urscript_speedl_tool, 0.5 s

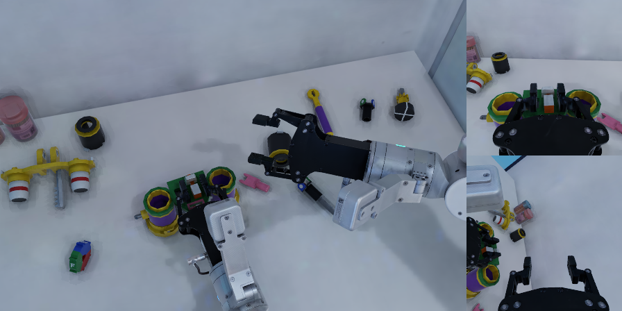R 41 524 360, -95 8 30, 9 -86 51, 49. L -59 648 357, -38 2 93, 93 3 38, 25. Camera 744, 0 84 54, 100 0 0

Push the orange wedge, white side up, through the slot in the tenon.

speedl(in_tool([-0.039, 0.017, -0.073, 0.00, 0.00, 0.00]), a=5) # right
rq_move(73) # right
speedl(in_tool([0.041, 0.002, -0.031, -0.37, -0.20, 0.21]), a=5) # left
rq_move(141) # left
